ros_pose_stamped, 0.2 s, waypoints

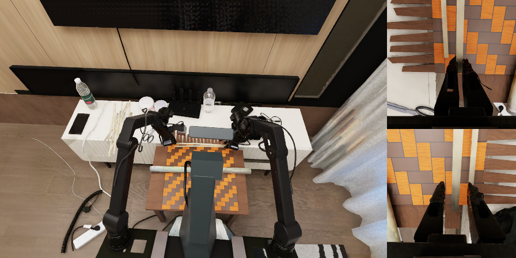R 421 -124 78, -1 39 -92, 100 1 0, 22. L 413 153 86, 2 -37 -93, -100 -6 0, 7. Camera -147 26 1049, 56 3 -83, 6 -100 1
right_pose: {position: {x: 0.4214, y: -0.1239, z: 0.0777}, orientation: {x: -0.689, y: -0.697, z: -0.139, w: 0.141}}
right_gripper: {position: 0.0219}
left_pose: {position: {x: 0.4125, y: 0.1530, z: 0.0858}, orientation: {x: 0.715, y: -0.672, z: 0.139, w: 0.130}}
left_gripper: {position: 0.0071}

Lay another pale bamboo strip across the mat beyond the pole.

right_pose: {position: {x: 0.4215, y: -0.1238, z: 0.0776}, orientation: {x: -0.690, y: -0.696, z: -0.139, w: 0.141}}
right_gripper: {position: 0.0000}
left_pose: {position: {x: 0.4126, y: 0.1531, z: 0.0858}, orientation: {x: 0.715, y: -0.672, z: 0.139, w: 0.131}}
left_gripper: {position: 0.0000}
